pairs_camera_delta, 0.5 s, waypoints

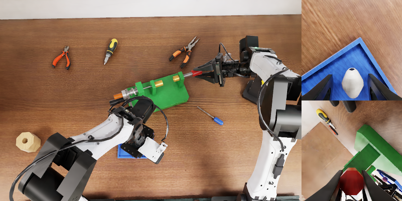R 169 -101 896, -91 5 42, 24 88 41, 22. L -24 163 863, 22 47 85, -55 78 -29, 40. Camera 883, -1 -36 -93

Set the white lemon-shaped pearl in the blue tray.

R: position x=+24 y=-6 z=+13 rotation rx=+0.8 ry=+4.4 rz=+1.5 grip=-14 | L: position x=-1 y=-26 z=-72 grip=+1
